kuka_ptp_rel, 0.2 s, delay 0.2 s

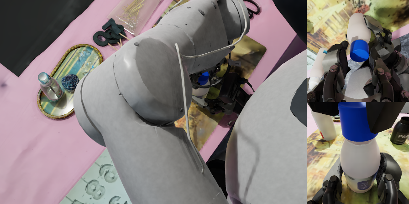R joints -125 -80 74 -94 -89 8 -35, 259 -139 51, 98 19 -10, 20 -98 0, 59. L joints -24 -114 36 -81 -70 40 -33, 252 -141 136, -1 0 -100, -56 -83 1, 35. Camera 146 215 988, 18 -26 -95, -82 -57 0

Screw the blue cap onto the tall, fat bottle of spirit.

R: PTP_REL {A1 0.03, A2 -0.01, A3 -0.08, A4 0.05, A5 -0.05, A6 0.04, A7 -0.04}
R: GRIP(18.6)
L: PTP_REL {A1 0.70, A2 0.19, A3 -0.33, A4 0.48, A5 10.73, A6 -7.92, A7 -5.46}
L: GRIP(0.0)
